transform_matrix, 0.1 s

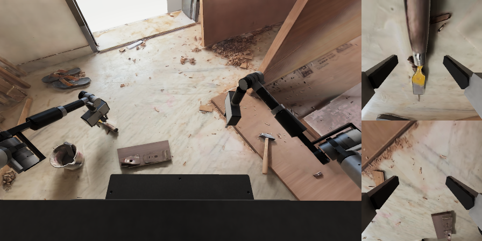R 598 -259 193, 0 0 -100, -100 5 0, 69. L 665 512 53, 6 11 -99, -86 51 0, 66. Base. Camera 147 1 954, 51 -1 -86, 0 -100 1
right matrix: -0.052 -0.999 0.005 0.598 -0.999 0.052 0.002 -0.259 -0.002 -0.005 -1.000 0.193; gripper: 0.069
left matrix: -0.506 -0.860 0.060 0.665 -0.853 0.510 0.109 0.512 -0.124 0.004 -0.992 0.053; gripper: 0.066
base: 0.000 0.000 0.000

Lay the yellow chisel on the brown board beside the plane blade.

right matrix: -0.051 -0.999 0.005 0.598 -0.999 0.051 0.002 -0.260 -0.003 -0.005 -1.000 0.193; gripper: 0.067
left matrix: -0.498 -0.865 0.061 0.667 -0.859 0.502 0.106 0.512 -0.122 0.001 -0.993 0.053
